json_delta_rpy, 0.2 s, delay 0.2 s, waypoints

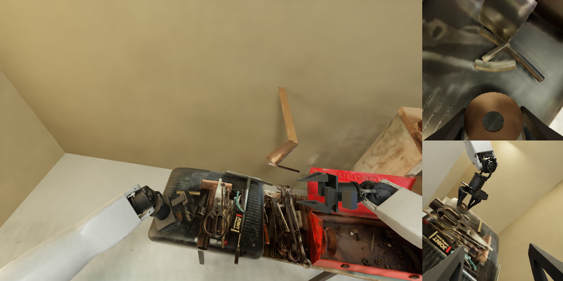R 477 -204 309, 4 100 -5, 74 0 67, 63. L 475 196 115, 14 -32 -94, -92 -39 0, 51. Base. Camera 157 61 862, 69 0 -72, 1 -100 0

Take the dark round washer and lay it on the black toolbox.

{"right": {"rotation": {"roll": 0.3, "pitch": 0.1, "yaw": -0.1}, "grip": 0.71}, "left": {"position": {"x": 1.7, "y": 0.5, "z": -4.1}, "rotation": {"roll": 0.2, "pitch": 0.2, "yaw": 0.0}, "grip": 0.44}}
